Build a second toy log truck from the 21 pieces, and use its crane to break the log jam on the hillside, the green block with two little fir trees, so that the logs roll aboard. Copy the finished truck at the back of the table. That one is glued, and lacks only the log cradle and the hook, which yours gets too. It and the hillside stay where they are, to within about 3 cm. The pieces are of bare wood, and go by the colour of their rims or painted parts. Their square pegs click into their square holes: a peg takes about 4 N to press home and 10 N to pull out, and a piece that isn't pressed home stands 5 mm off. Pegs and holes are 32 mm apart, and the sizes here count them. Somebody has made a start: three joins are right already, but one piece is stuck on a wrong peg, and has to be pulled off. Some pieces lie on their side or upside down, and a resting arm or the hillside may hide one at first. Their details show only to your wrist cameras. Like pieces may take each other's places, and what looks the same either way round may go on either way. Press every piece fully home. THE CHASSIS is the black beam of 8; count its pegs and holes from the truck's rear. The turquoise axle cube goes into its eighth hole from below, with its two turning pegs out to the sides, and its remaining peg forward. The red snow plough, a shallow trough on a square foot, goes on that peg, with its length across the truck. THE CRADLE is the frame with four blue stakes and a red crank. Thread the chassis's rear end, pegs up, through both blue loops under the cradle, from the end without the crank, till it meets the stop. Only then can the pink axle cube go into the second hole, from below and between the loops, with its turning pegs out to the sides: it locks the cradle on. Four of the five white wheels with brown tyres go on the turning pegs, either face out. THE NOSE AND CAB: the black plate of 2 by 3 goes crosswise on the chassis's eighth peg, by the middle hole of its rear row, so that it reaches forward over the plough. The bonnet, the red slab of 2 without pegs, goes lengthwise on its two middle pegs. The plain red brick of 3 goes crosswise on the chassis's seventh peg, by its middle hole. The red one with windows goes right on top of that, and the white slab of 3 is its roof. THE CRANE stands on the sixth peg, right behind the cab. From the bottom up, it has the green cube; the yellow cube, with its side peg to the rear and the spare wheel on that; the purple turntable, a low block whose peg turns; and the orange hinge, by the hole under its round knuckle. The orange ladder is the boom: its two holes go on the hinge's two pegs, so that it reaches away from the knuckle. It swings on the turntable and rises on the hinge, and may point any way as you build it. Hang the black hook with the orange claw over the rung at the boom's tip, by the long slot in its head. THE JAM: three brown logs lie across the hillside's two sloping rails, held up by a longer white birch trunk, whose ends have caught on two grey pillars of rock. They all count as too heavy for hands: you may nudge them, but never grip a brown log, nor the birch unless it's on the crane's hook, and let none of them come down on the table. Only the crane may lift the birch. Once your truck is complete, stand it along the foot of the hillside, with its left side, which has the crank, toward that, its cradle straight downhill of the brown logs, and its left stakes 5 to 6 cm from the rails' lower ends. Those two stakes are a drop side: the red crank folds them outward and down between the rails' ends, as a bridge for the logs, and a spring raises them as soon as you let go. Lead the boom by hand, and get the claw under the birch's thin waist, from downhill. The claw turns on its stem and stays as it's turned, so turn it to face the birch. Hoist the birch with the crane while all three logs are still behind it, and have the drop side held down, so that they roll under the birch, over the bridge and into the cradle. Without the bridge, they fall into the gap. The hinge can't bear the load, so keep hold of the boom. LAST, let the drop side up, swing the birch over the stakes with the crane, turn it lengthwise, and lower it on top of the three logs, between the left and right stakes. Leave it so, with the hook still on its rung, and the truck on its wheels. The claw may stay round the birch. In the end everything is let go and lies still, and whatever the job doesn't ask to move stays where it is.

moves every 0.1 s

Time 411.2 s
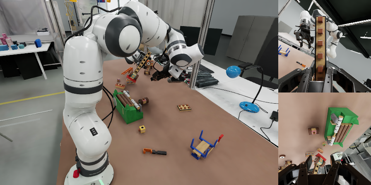C533 R527614459442569544424475440056e479523358 L504610518495478403418445516032e418547601

R529509485506482493500
R531510483506481492500
R533511481506480492500
R530511484506482493500
R532512483506481493500
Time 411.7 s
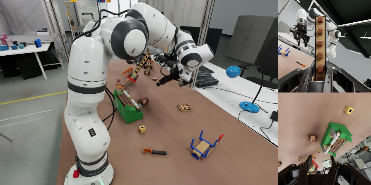C533 R535617447440573533437482425056e484526359 L504610518495478403418445516032e418547601

R533513480506480492500
R531513484506482493500
R532514482506481493500
R533515480506480493500
R531514484506481493500
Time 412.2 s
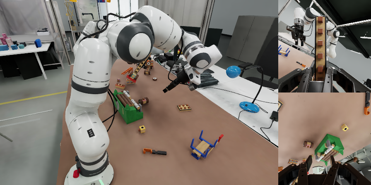C533 R544620435440577522452488413056e489528360 L504610518495478403418445516032e418547601

R532516482506480493500
R533517480506479493500
R531516483506481493500
R532518482506480493500
R533519480506479493500
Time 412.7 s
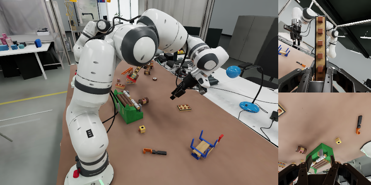C533 R552625423442581512471493405056e493530360 L504610518495478403418445516032e418547601

R530518483506481494500
R532519481506480494500
R533521479506479493500
R531520482506480494500
R533522482506480493500
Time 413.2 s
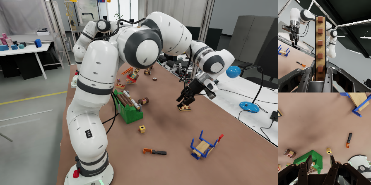C533 R560630410446584502491497400056e496532360 L504610518495478403418445516032e418547601

R535524481506479492500
R534524484506481492500
R535526483506480492500
R536528481507479492500
R533527482507480492500
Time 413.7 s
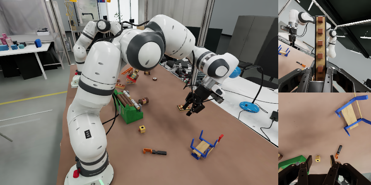C533 R569636399453588493512499401056e498534359 L504610518495478403418445516032e418547601

R533529481507480492500
R532531479506479492500
R530530481506480492500
R530532480506480492500
R530533479506479492500
